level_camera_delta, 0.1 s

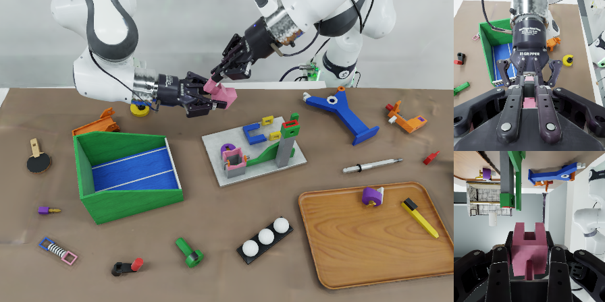R 1 659 630, 96 27 8, -9 1 100, 39. L -9 578 629, -71 70 -6, -9 0 100, 15. Camera 896, 2 82 58, 100 -2 0

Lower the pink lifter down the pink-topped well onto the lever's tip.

R500501501500500500462 L502500499500500500485
